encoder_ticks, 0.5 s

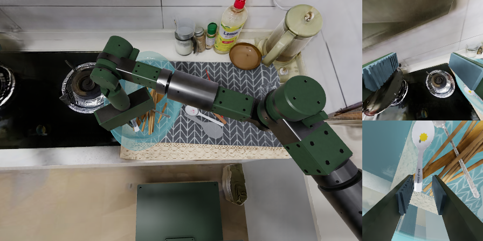R joints 2 121 2 -39 91 92 42, 409 151 78, -1 0 -100, 47 -88 0, 30. L joints -5 58 -50 -134 -51 125 -47, 458 377 419, 93 2 -36, -10 -95 -31, 86. Camera 226 19 682, 29 -4 -96, -3 -100 3
2074,3426,2072,1603,3080,3100,2528,30,1986,2707,1480,520,1467,3467,1513,86

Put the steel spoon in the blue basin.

2127,3330,2099,1509,3110,3140,2409,23,1986,2707,1480,520,1467,3467,1513,86
